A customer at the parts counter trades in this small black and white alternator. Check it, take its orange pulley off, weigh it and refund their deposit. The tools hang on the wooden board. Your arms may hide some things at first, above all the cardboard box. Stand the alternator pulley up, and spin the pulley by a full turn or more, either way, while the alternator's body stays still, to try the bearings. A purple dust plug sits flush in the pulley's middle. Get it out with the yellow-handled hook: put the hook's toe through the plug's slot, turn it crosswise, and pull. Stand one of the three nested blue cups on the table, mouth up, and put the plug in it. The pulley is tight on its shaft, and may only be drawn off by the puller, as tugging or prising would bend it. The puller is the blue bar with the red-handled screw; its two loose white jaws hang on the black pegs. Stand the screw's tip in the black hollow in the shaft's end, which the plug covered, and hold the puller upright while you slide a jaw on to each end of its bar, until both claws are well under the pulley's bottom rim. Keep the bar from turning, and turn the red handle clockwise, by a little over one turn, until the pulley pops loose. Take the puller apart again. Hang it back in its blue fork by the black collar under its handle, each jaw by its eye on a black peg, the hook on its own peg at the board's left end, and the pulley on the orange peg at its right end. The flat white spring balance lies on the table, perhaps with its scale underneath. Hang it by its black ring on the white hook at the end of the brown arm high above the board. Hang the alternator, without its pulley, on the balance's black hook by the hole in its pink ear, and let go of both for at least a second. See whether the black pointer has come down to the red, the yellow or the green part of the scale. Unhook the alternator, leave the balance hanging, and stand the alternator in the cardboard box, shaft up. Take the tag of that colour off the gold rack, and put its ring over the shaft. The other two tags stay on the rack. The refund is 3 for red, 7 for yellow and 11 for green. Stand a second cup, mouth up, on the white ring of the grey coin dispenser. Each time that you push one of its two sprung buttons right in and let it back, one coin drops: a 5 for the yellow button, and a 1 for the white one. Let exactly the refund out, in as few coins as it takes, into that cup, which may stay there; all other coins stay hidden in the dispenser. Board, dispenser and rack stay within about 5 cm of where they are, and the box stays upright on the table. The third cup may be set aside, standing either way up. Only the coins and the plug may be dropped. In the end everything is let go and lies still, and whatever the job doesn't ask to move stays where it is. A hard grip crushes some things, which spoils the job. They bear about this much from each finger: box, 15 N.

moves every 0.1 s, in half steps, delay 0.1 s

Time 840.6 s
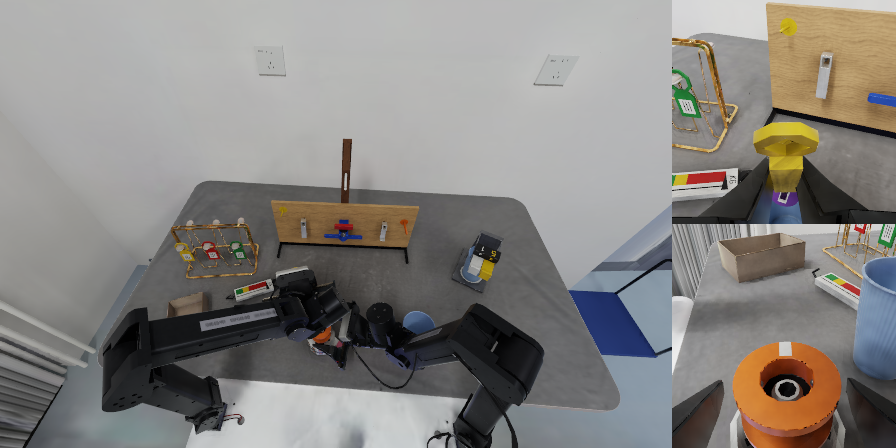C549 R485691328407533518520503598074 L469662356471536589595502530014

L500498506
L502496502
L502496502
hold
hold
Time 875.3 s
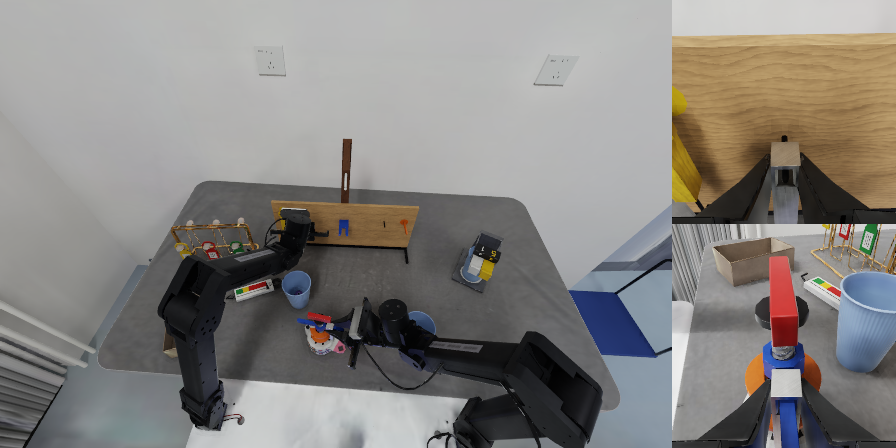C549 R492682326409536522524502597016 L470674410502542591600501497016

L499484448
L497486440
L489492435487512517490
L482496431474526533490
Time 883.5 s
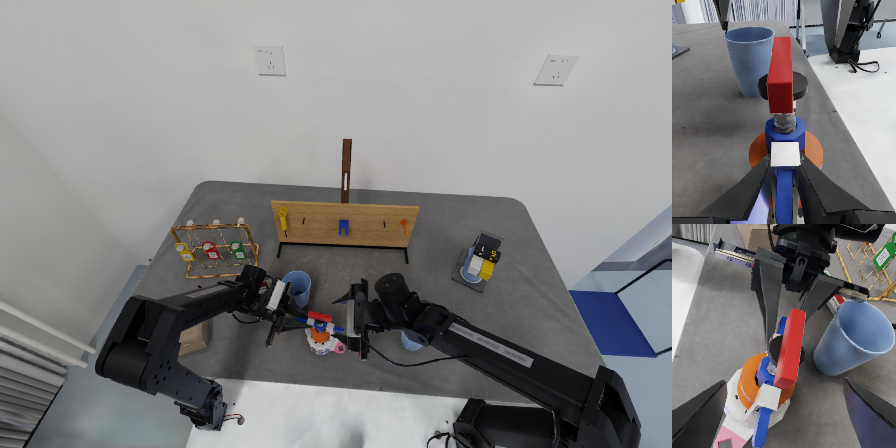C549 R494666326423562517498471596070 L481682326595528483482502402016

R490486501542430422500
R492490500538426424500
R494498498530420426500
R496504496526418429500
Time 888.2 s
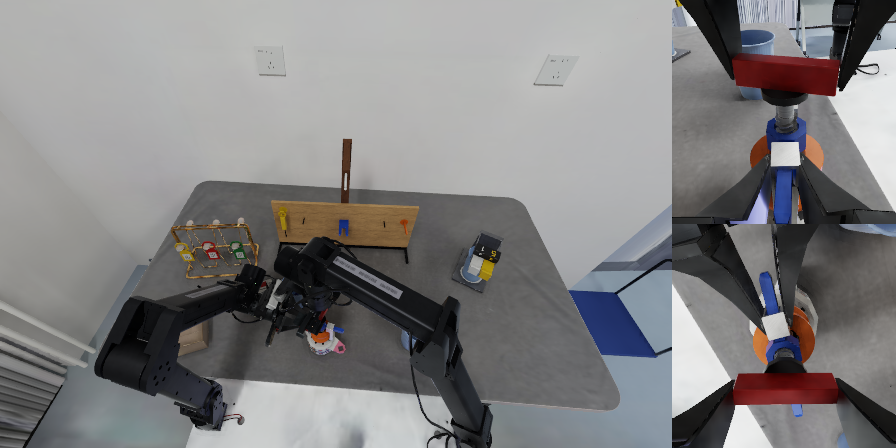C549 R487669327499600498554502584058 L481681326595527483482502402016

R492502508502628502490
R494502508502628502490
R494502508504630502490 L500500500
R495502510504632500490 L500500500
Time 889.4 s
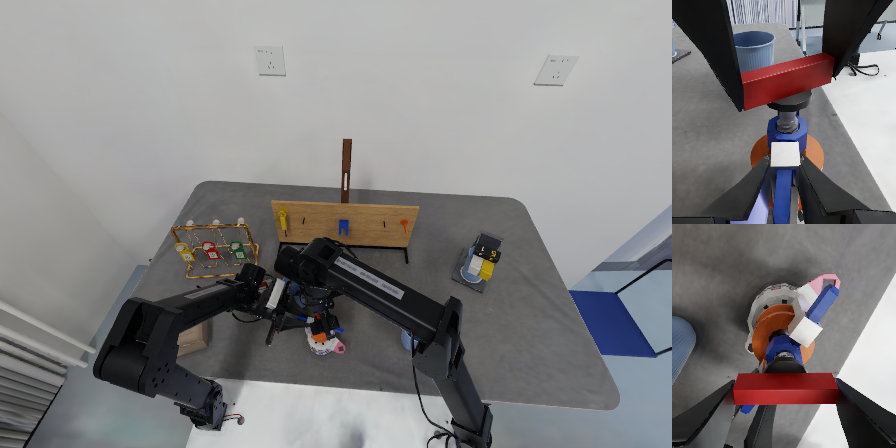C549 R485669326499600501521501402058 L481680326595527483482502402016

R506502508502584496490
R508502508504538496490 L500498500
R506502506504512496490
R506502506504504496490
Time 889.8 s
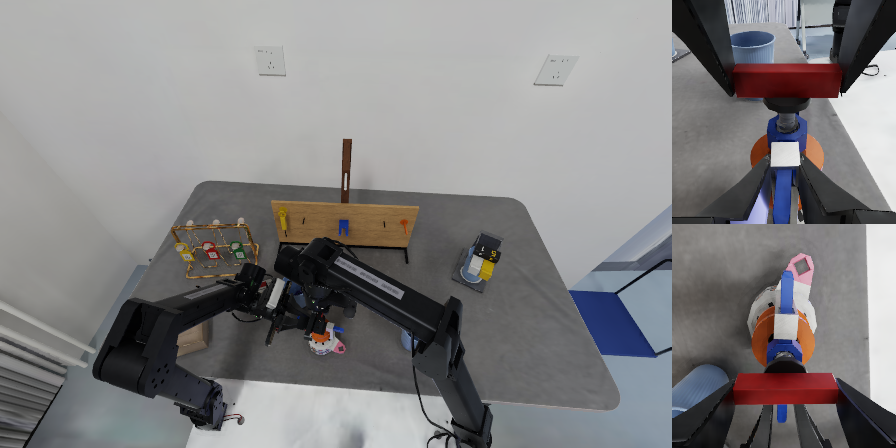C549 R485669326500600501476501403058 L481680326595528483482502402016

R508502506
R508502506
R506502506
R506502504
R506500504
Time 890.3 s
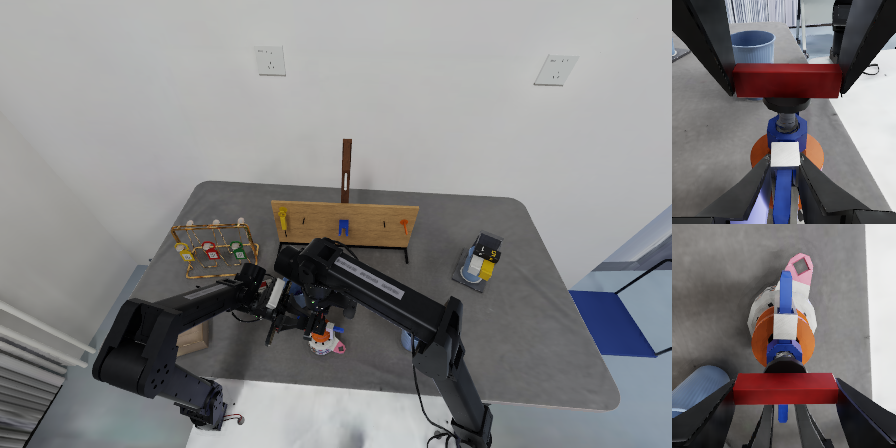C549 R485669326500600501475501403058 L481680326595528483482502402016

R504500504
R504500502
R504500502
R504500502
R504500502
R504500502
R504500502
R504500502
R504500502500500498514
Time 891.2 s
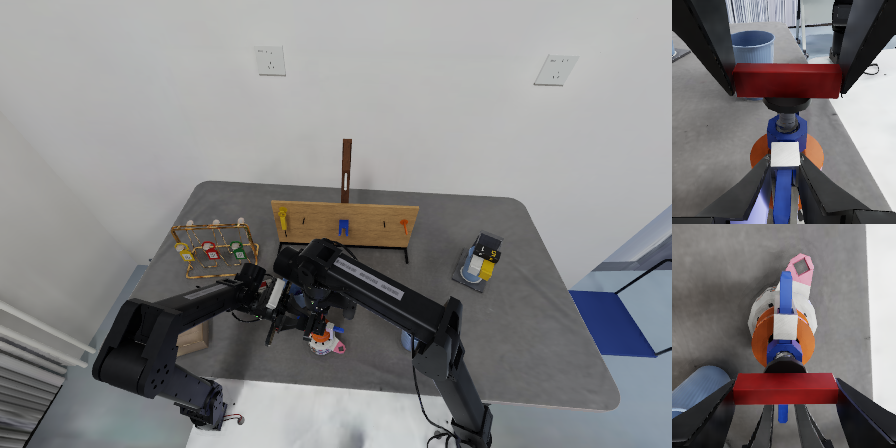C549 R485669326500600502475502403058 L481680326595528483482502402016

R504500502500500498511
R498500500500500502507
R484496497499500510500
R484494497499500510500
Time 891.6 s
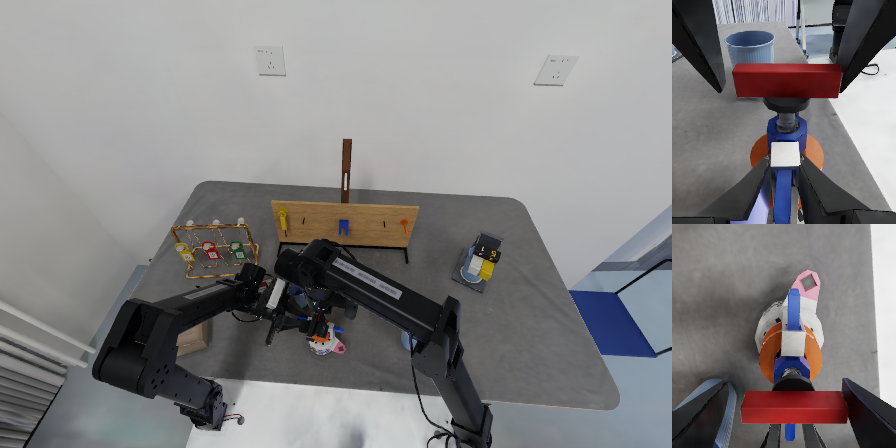C549 R487670327505600503475504403068 L481680326595528483482502402016

R488492497498500508500
R494494498500456504500
R498496500500410502500
R500500500500380500500
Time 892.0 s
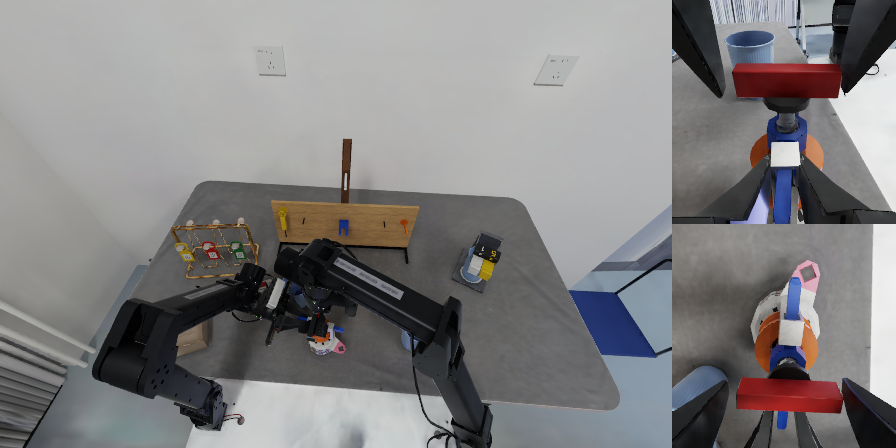C549 R486670326501600502489502401068 L481680326595528483482502402016

R500500500500374500500
R500502500502372498500
R500502502502372498500
R502504502502370498500
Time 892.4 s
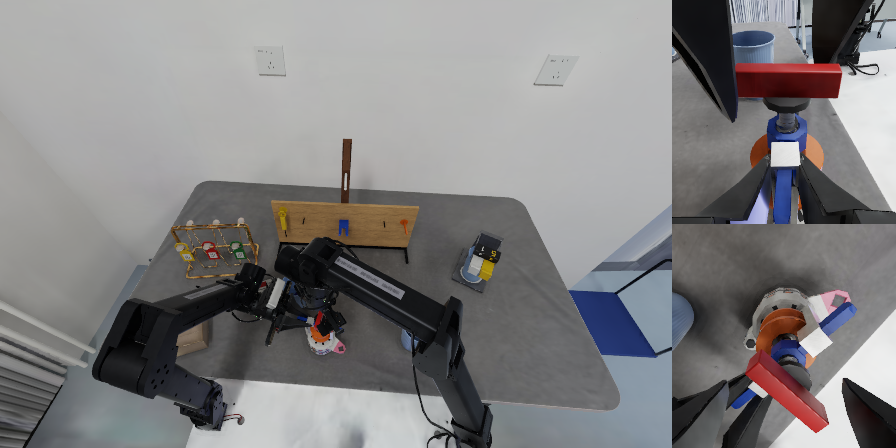C549 R486669326499600502560503420068 L481680326595528483482502402016

R502506502502370498500
R502506502502372498500
R500506504502372498500
R500506504502372498500
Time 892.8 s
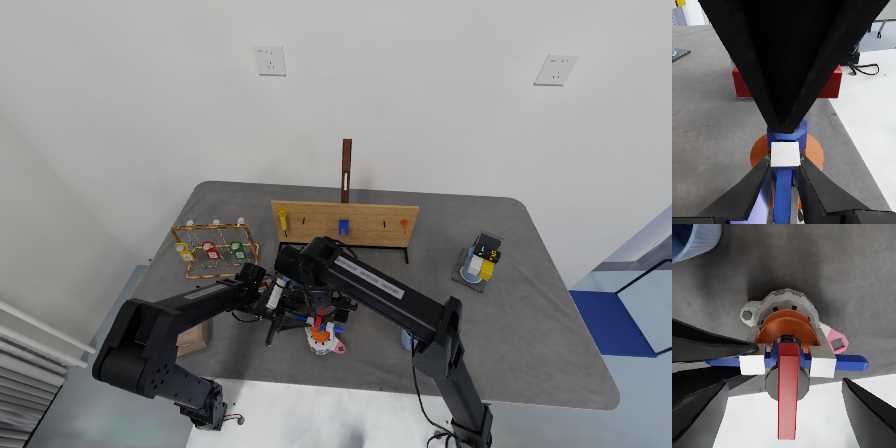C549 R486669327497600501599503486068 L481680326595528483482502402016

R500506504502372498500
R498504504502372498500
R498504504502370498500
R498504502502370500500
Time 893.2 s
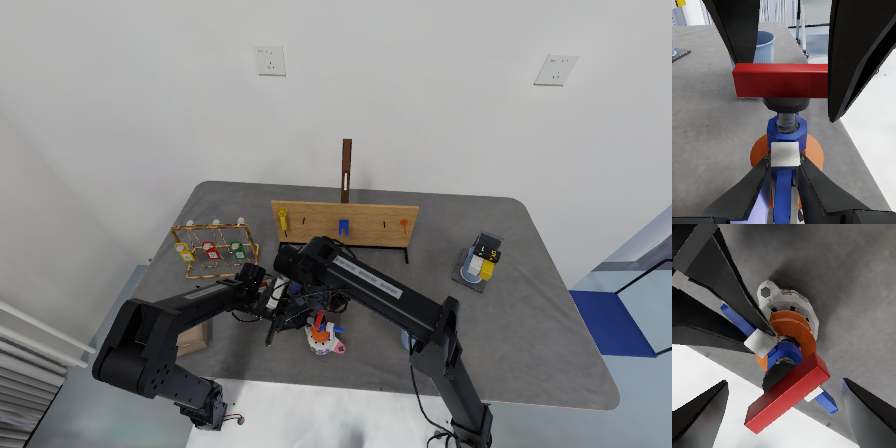C549 R486669328498600499580503560068 L481680326595528483482502402016

R498504504504372500500
R496504504502416500500
R494500504502462502500
R494500504502488502479
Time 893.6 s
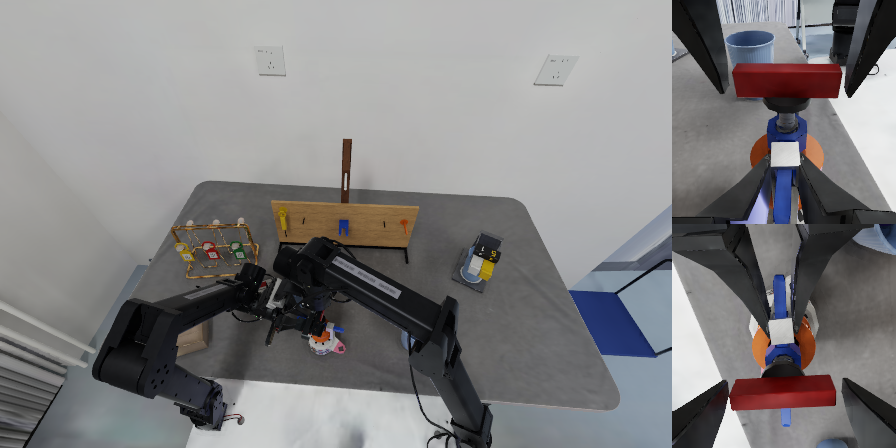C549 R486669328499600498530503595068 L481680326595528483482502402016

R496504502502496502479
R496504504502498502489
R496504502500498500490
R496502502500498500490
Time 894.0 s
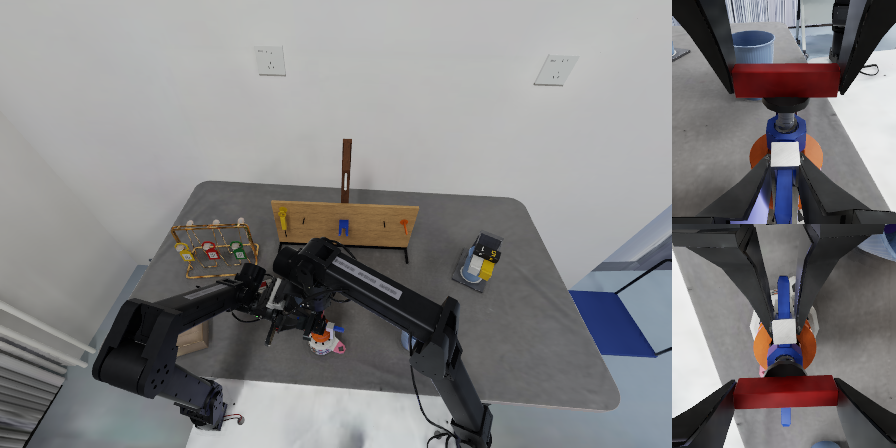C549 R486669327499600498526502596058 L481680326595528483482502402016

R496502502500500500490
R498502502500546502490
R498502502500590502490
R498502502500620502490
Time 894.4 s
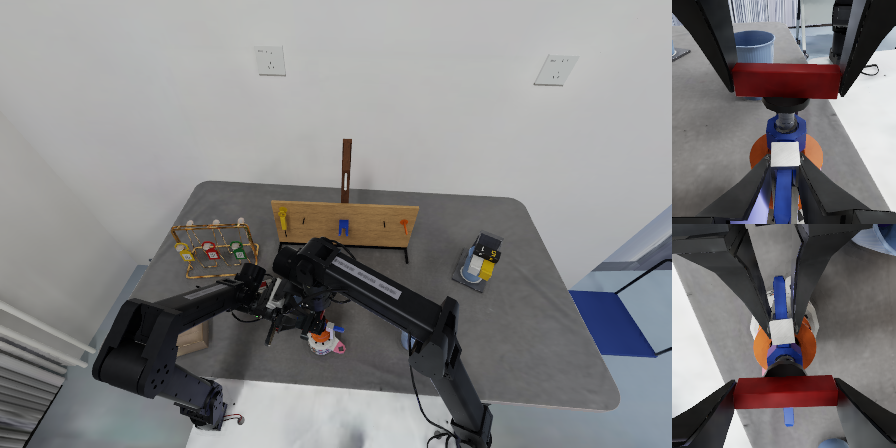C549 R486669327499600498539502592058 L481680326595528483482502402016

R498502504500628502490
R496502504498630502490 L500500500
R498502504498630502490 L500500500
R498502504500632502490 L500500500
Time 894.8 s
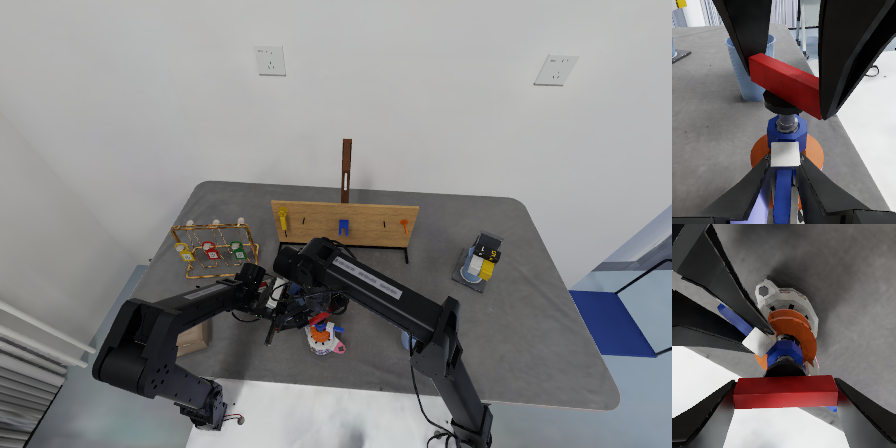C549 R487669327498600500592502540058 L481679326595527483482502402016

R498502504500632500490 L500500500
R498502504500632500490 L500500500
R500502504500630500490 L500500500
R500502504500630500490 L500500500
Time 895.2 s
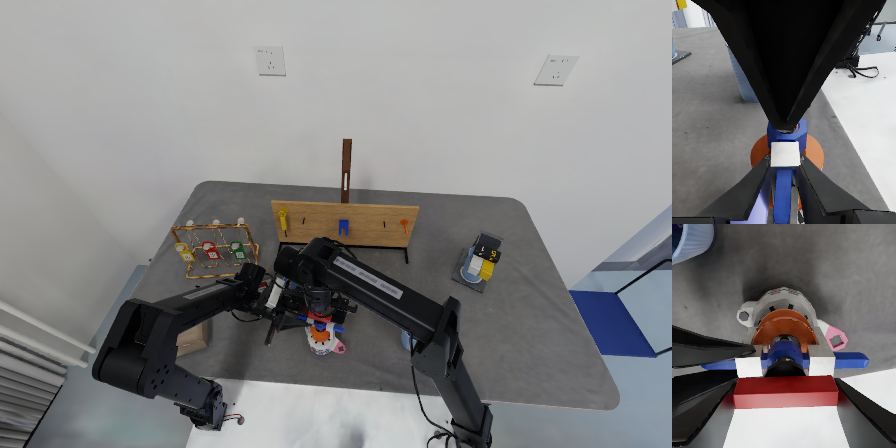C549 R486669326499600501593502463058 L481679326595527483482502402016

R500502504500630500490 L500500500
R502502504500630500490
R502502504500630500490 L500500500
R502502504498630500490
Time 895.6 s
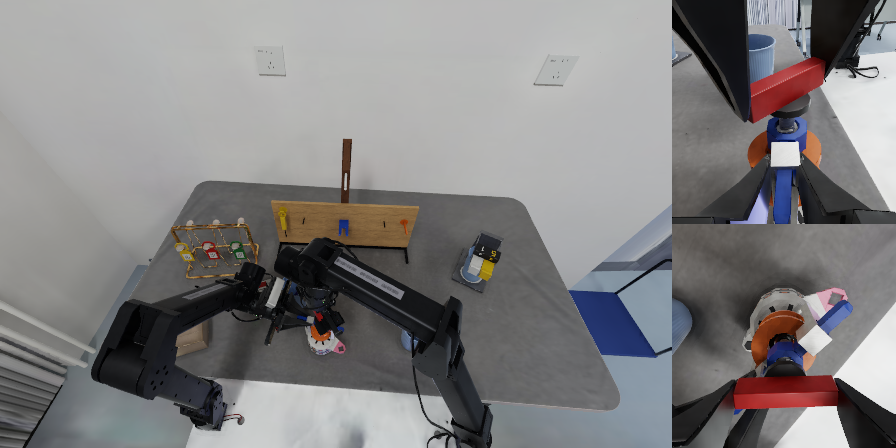C549 R486669326500600502540502408058 L481679326595527483482502402016

R502502502498630498490 L500500500
R502502502500586498490 L500500500
R502502502500540498490 L500500500
R502502502500512498490
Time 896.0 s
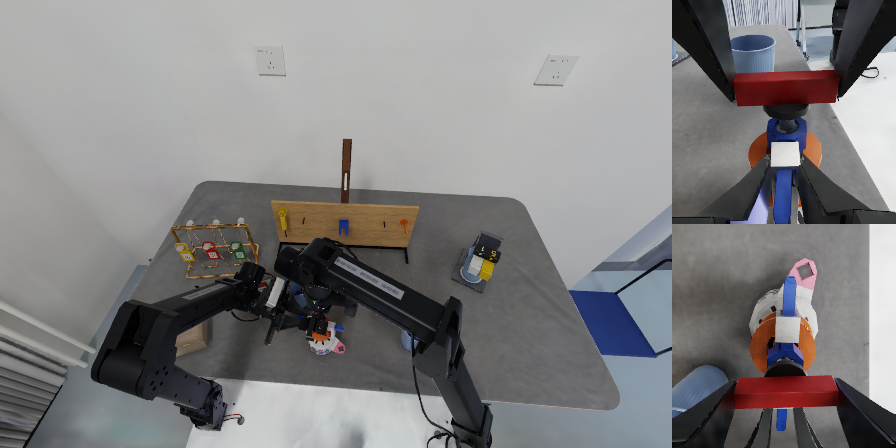C549 R485669326501600501478502403058 L481679326595527483482502402016

hold
hold
hold
R502502500500502500514
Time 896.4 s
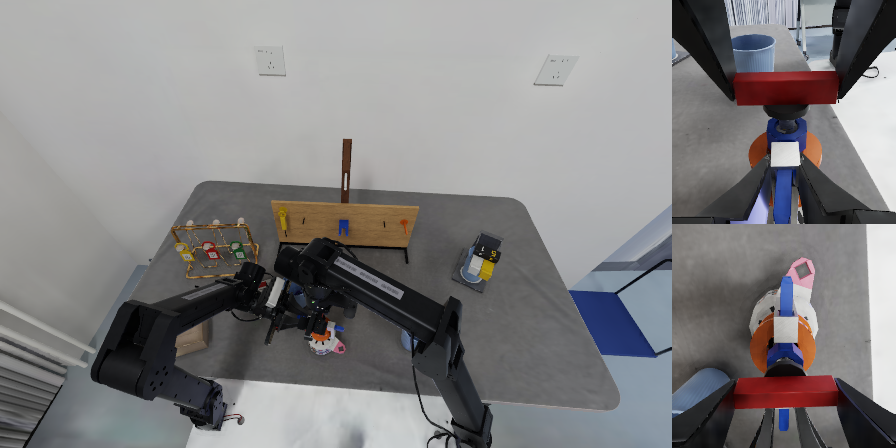C549 R485669326501600501475502403058 L481679326595527483482502402016

R502502500500502500513
R502500500500500500509
R506496498
R504496498
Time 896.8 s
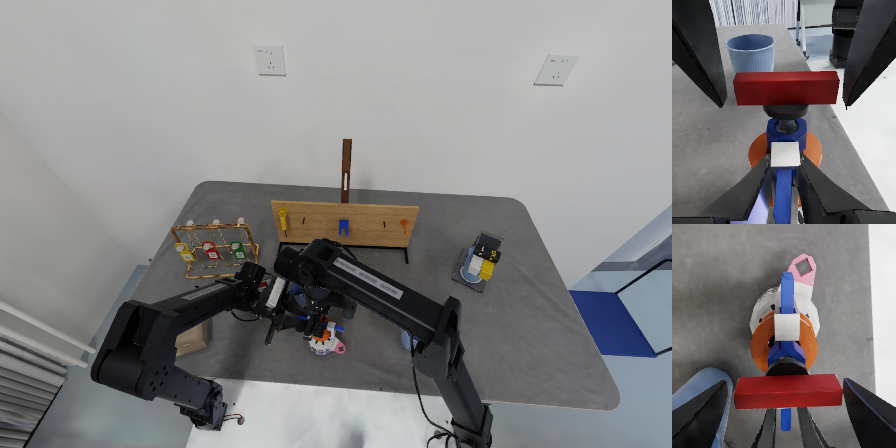C549 R485670327501600502474502403070 L481679326595527483482502402016

R504498498
R504472498509492516500
R504448500520484531500
R502456502526448541500
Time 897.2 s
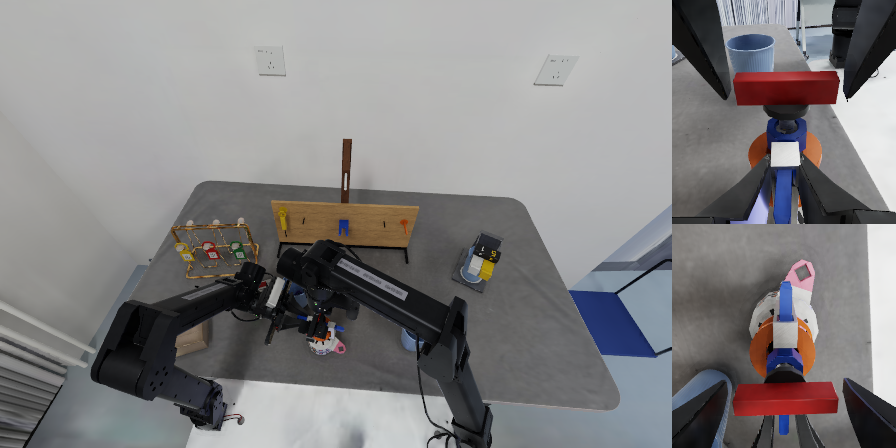C549 R487668326497600504476503403070 L481679326595527483482502402016

R504486502526414539500
R504504500532396532500
R502496500540392534500
R500488500550394531500
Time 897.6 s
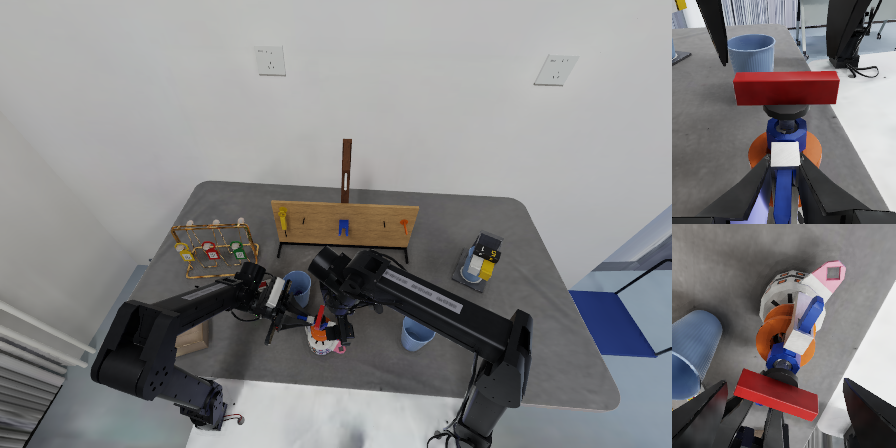C549 R492666325472595510522517404070 L481679326595527483482502402016

R500488502558396531500
R502488500566400529469
R502486500572404528469
R502484502577408524481
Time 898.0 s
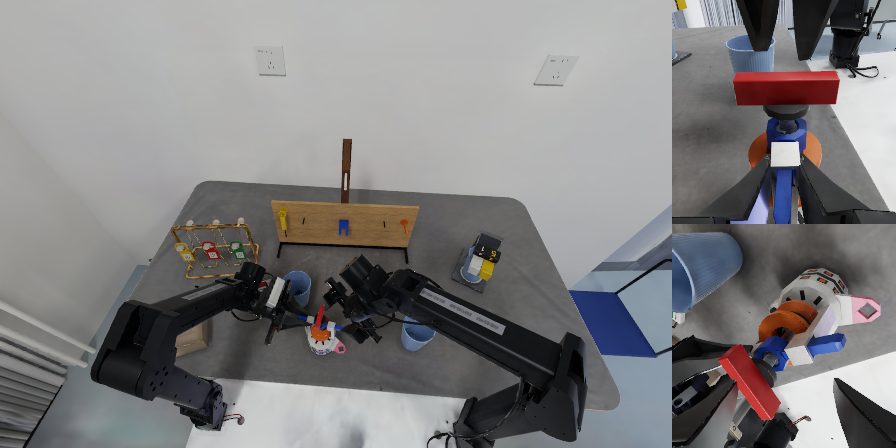C549 R496667324449585514565549443050 L481679326595527483482502402016

R502484504583412524500
R504488504589416521500
R502488502593420519500
R502492502599424517500
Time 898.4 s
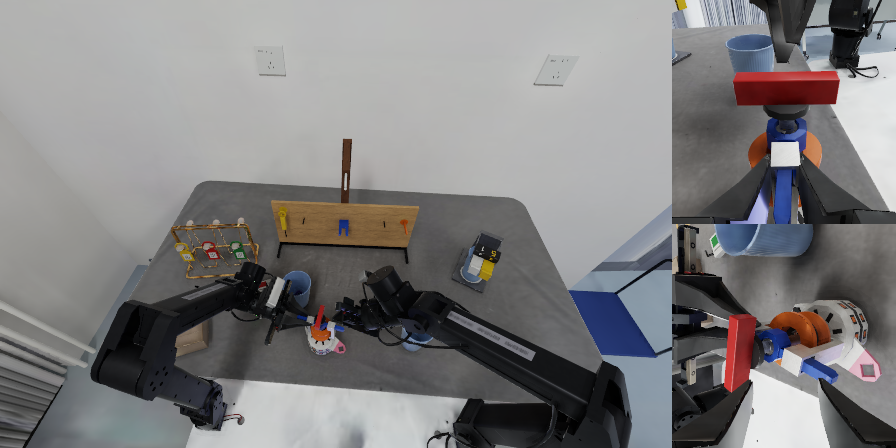C549 R500669323431570518572569509039 L481679326595527483482502402016

R504494502603428517500
R504496502607432514500
R504498502609436512500
R504504500613442510500
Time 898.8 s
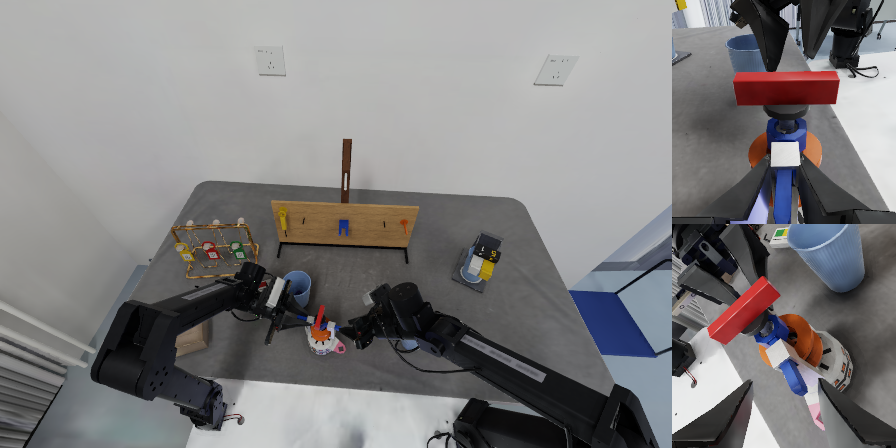C549 R503673323420556521554554564039 L481679326595527483482502402016

R504510500615446510500
R498494502579464508500
R492476502542480508500
R490472503518492507500
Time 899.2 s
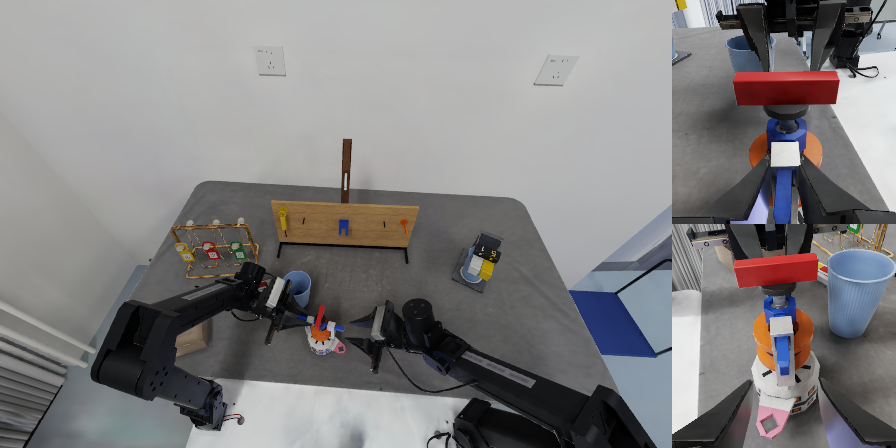C549 R505678323412541523528506596039 L481679326595527483482502402016

R492478500510494507500
R494480500508496508500
R494482500506496506500
R496488498504496504500
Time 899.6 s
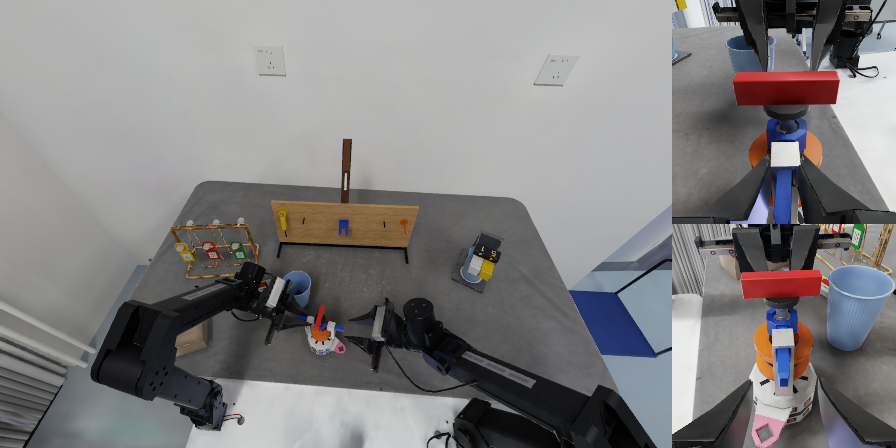C549 R504676323411539523526502597039 L481679326595527483482502402016

R498492498
R498496500
hold
hold
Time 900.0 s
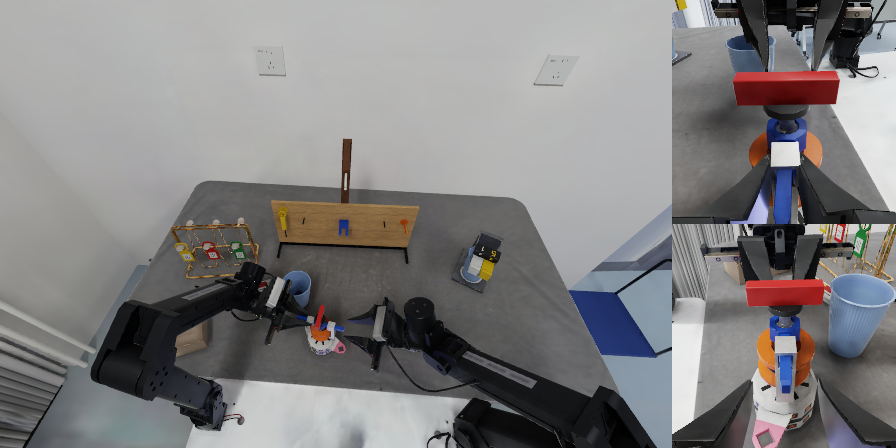C549 R504675323410537522524501597039 L481679326595527483482502402016

hold
hold
R480508505
R461514512
R457514514498502502500
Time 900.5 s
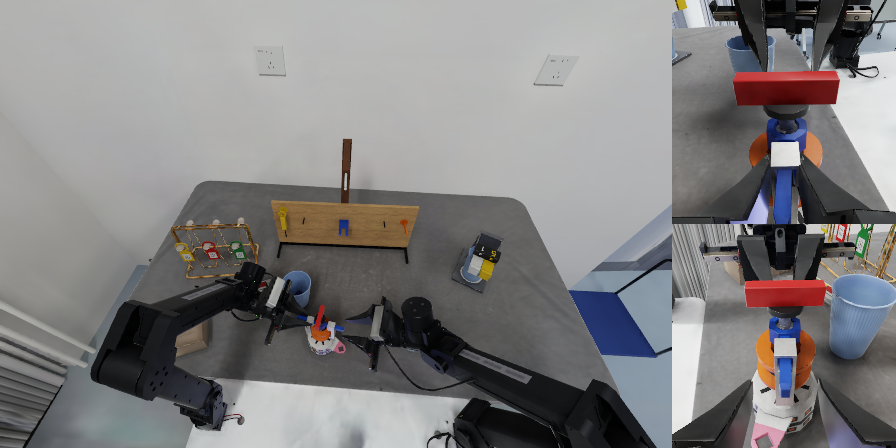C549 R501676323410537521523501597039 L481679326595527483482502402016

R463512516
R467510514
R469510514
R482506509500502500462
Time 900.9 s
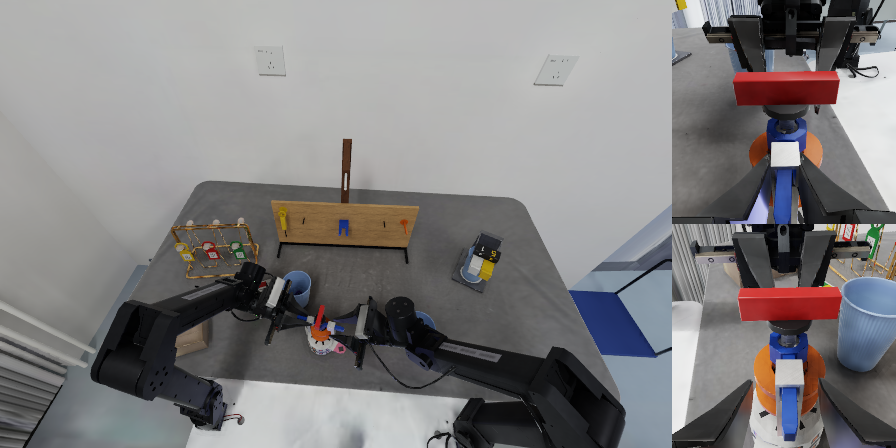C549 R494679325409537520522502597039 L481679326595527483482502402016

R494502506500502500462
R500502502500502500477
R500502502500502500485
R500502502500502500485
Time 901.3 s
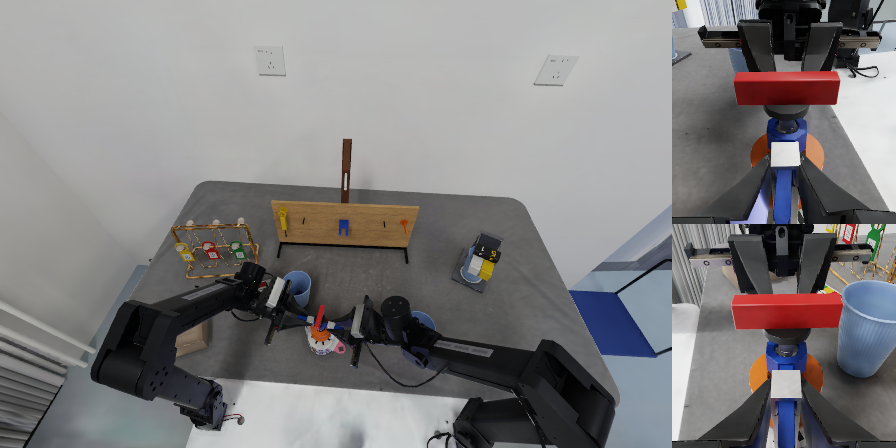C549 R493679326409536521523501597016 L481679326595527483482502402016

R500502502498502500485
hold
hold
hold
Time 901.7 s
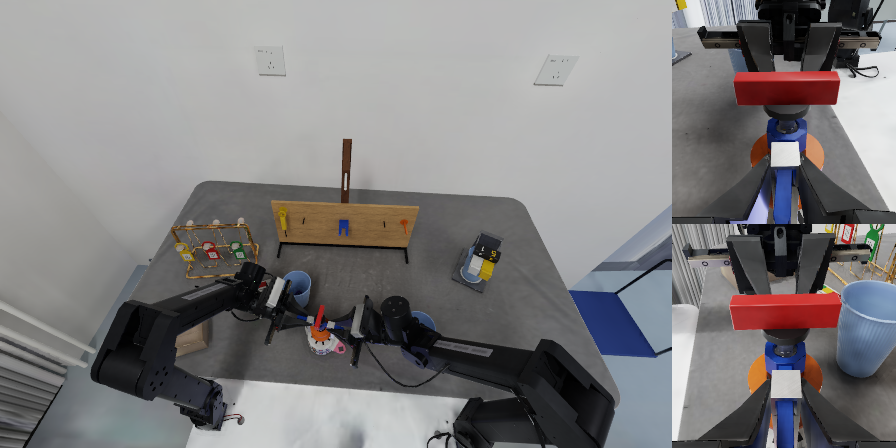C549 R493679326409536521523502597016 L481679326595527483482502402016

hold
R500500498 L488498503498508500490
R500498498 L478498505496514500490
L460498506498510498490
R502502498 L450496507
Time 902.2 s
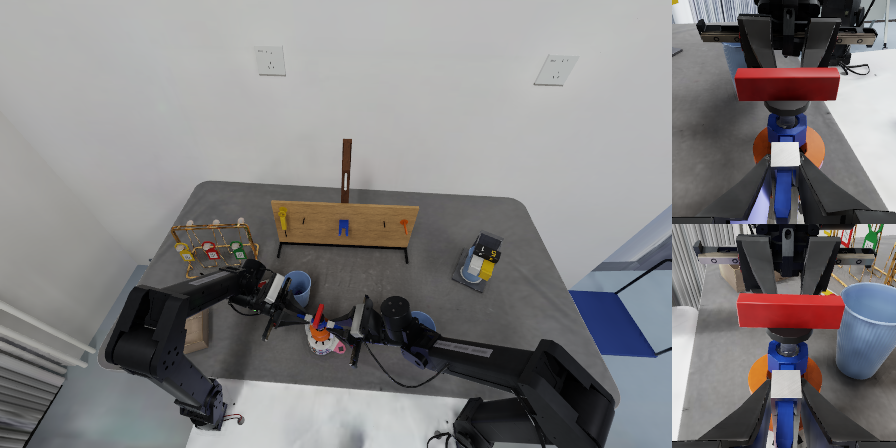C549 R492679326409536521523501597016 L479679328593528478478499403016

L446496507
L448494507
L441480511500504500490
L433462516498504504490
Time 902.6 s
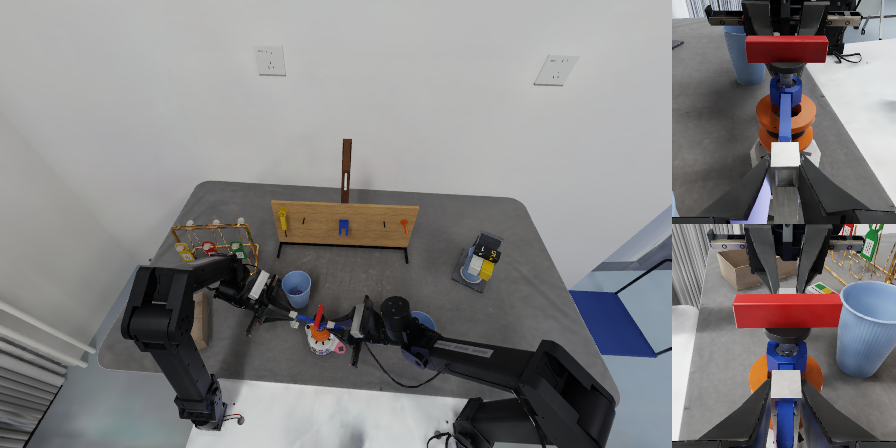C549 R493679326409537521523502597016 L468680330593530477476500403016

L451460525492508530490
L472470532485512557490
L490476547486500573490
L499478554488484579490
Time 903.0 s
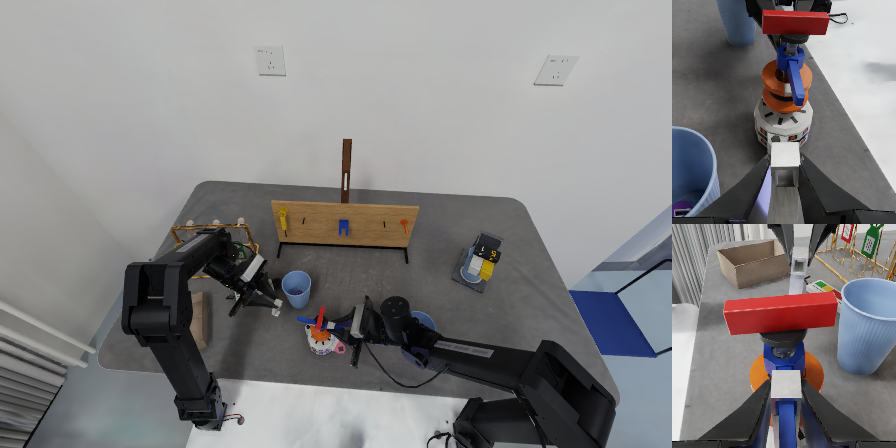C549 R493679326409537521523502597016 L459675337579553470470492405016

L507478566498464574490
L510480576510450568490
L514480583519438555490
L519480587528432545490
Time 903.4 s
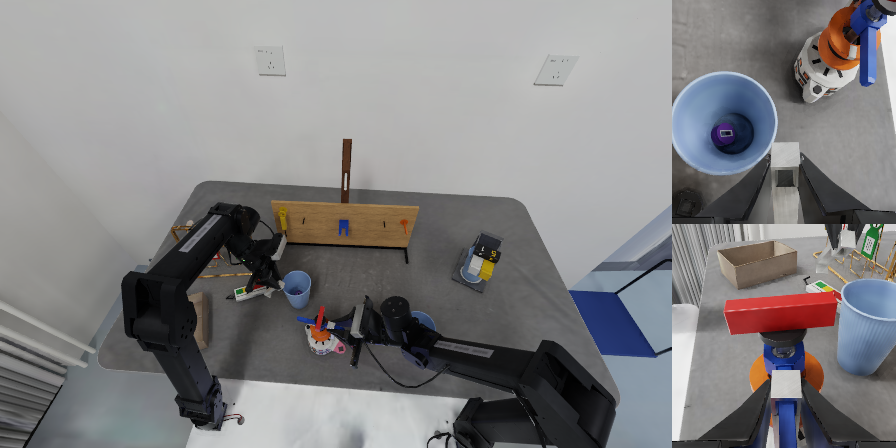C549 R493679326409537521523502597016 L459673350549586486496486401016

L523482589536426528490
L525482591541424518490
L525484593546422502490
L527484591548422491490
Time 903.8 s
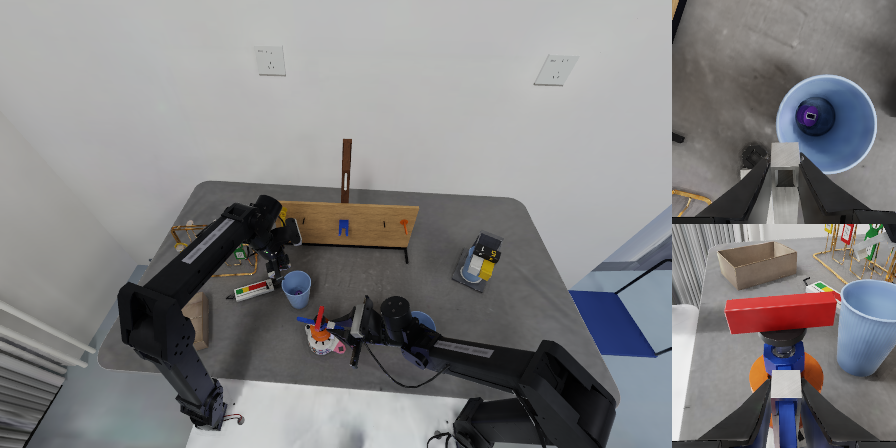C549 R493679326409537521523502597016 L462672366525594523538512408016

L527484591551426479490
L529484589553428471490
L526486585552432461490
L526484583554436453490
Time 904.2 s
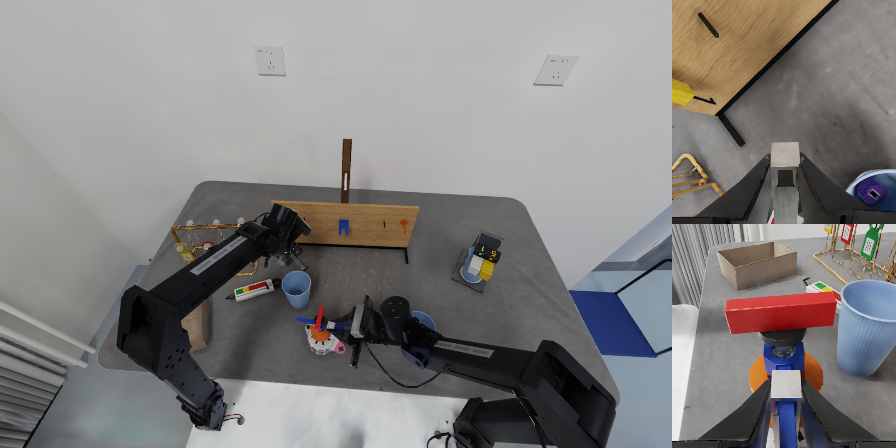C549 R493679326409537521523502597016 L465673381512580558575531442016

L526484577553442447490
L524484573553446445490
L521488561545458448490
L519486549538468452490
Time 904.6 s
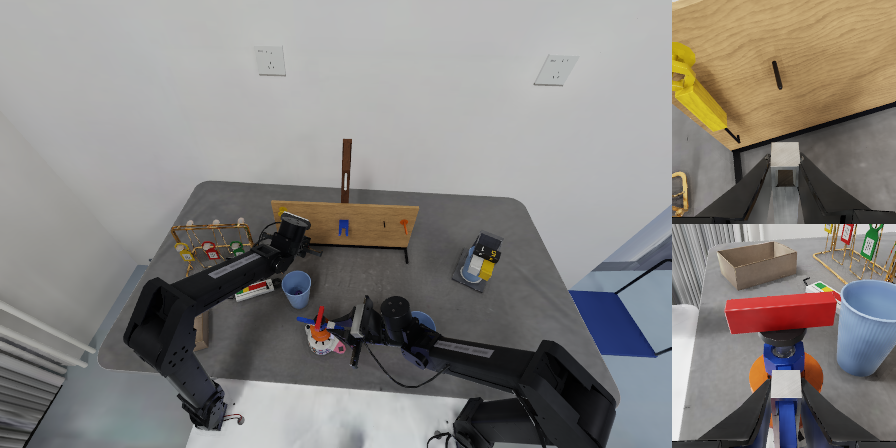C549 R493679326409537521523502597016 L468673394503557582596520482016

L516484535528480464490
L513486523521488475490
L511486513511496485490
L511488509505500490490
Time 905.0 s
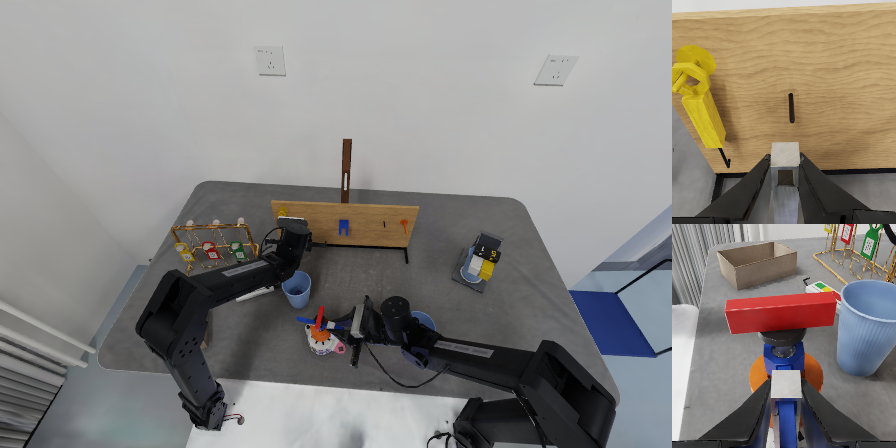C549 R493679326409537521523502597016 L468673399500545590600504498016

L510490505504502494490
L510490505504502496490
L510490505504502496490
L510492505504504496490
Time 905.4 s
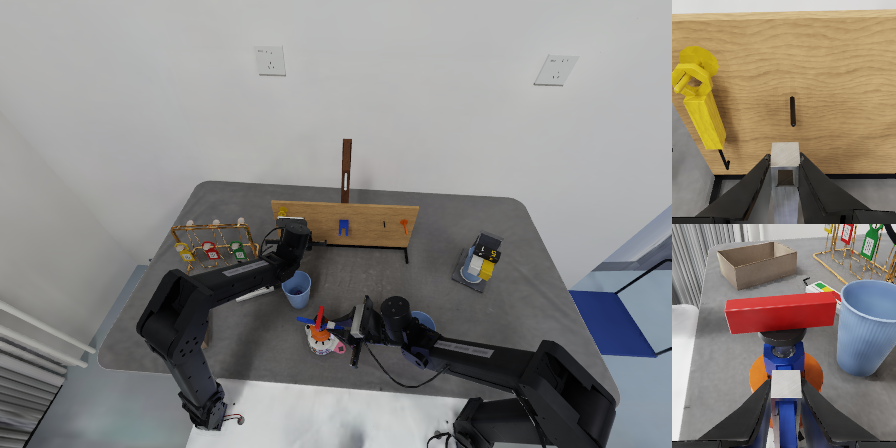C549 R493679326409537521523502597016 L468672400499544590600503499016

L508492504504504496490
L506494504
L502498502
hold
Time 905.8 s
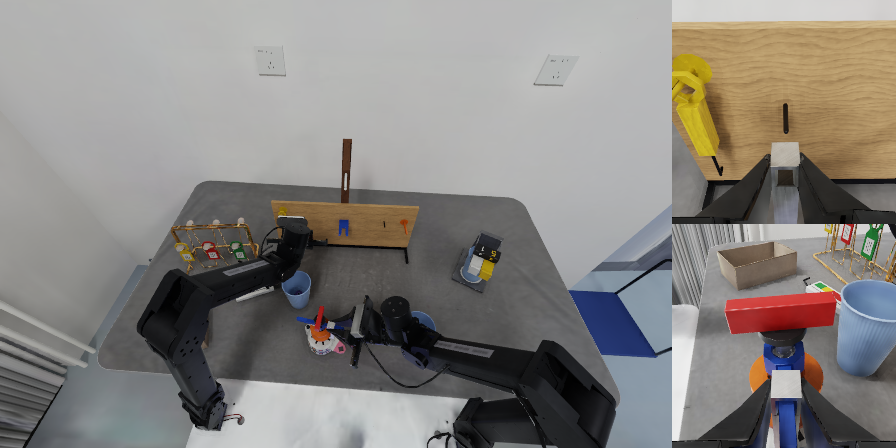C549 R493679326409537521523502597016 L469671400501543590600501498016

hold
hold
L500502508
L501504518498498502490
L503504528
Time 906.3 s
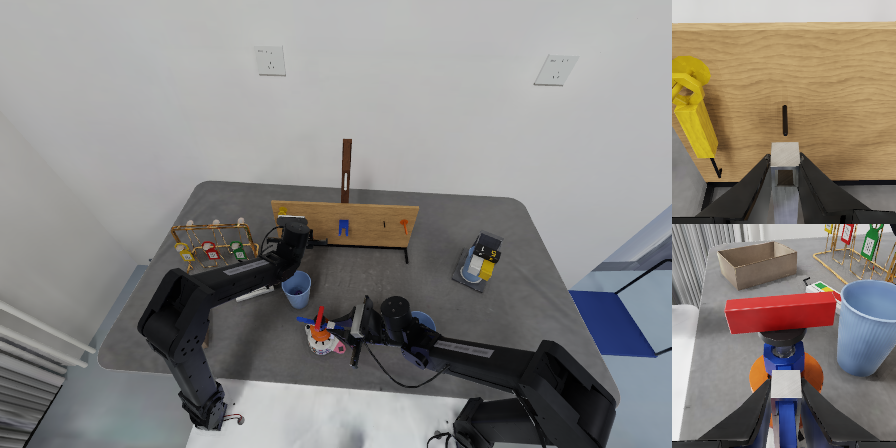C549 R493679326409537521523502597016 L470671401502542591600501498016

L502506530
L500508532
L500508532
L501510526
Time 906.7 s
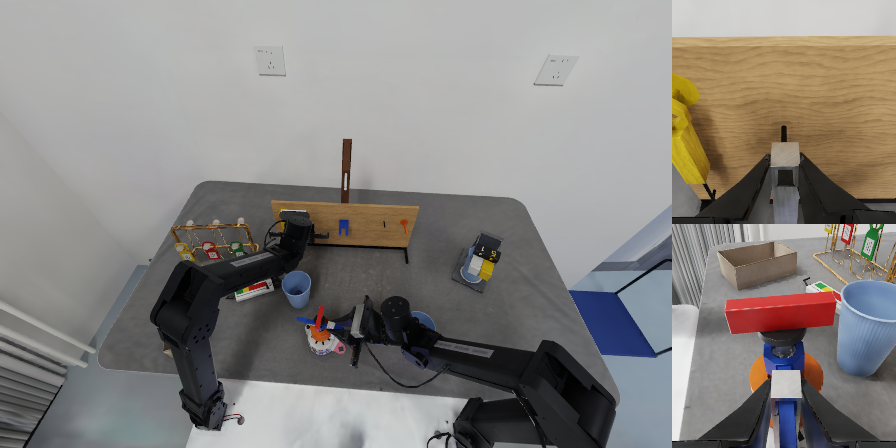C549 R493679326409537521523502597016 L470672407501543590600501499016

L501514518
L502512508
L500504504
L502500500500500500524
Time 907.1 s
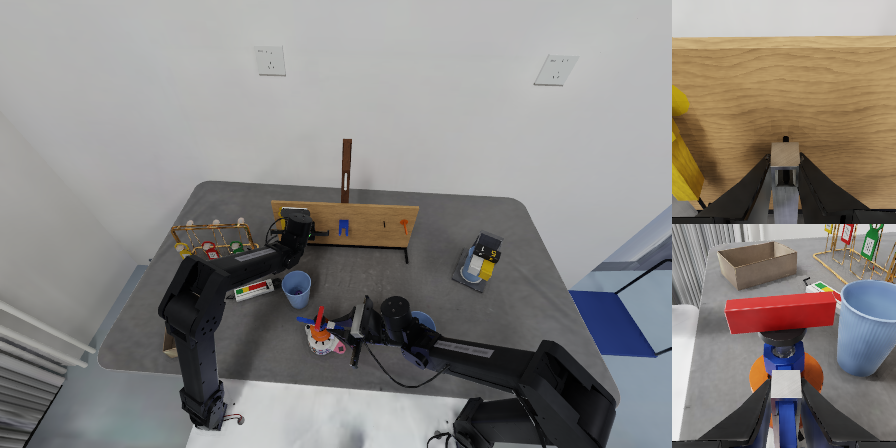C549 R493679326409537521523502597016 L470674410500543590600502499016

L500500500500500500524
L500500500500500502518
hold
hold
